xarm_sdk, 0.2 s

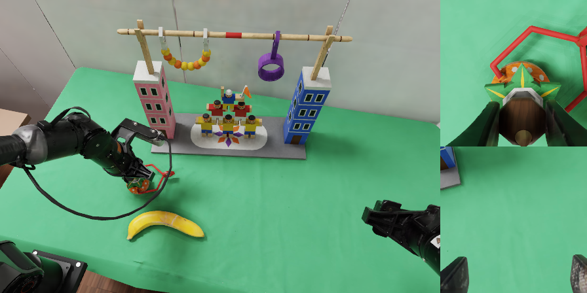R 215 -329 255, 62 -5 -78, -10 -99 -2, 67. L 261 207 88, 18 -3 -98, -21 -98 0, 29. Camera 10 -66 724, 49 11 -86, 21 -98 0
right.set_servo_cartesian([215.4, -329.4, 254.7, -178.5, -38.4, -6.6])
right.set_gripper_position(573)
left.set_servo_cartesian([261.2, 207.4, 88.4, -179.8, -10.4, -12.1])
left.set_gripper_position(247)

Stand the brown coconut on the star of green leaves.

right.set_servo_cartesian([215.4, -329.3, 254.7, -178.5, -38.4, -6.6])
right.set_gripper_position(576)
left.set_servo_cartesian([262.3, 207.4, 81.4, -179.8, -10.3, -12.2])
left.set_gripper_position(0)
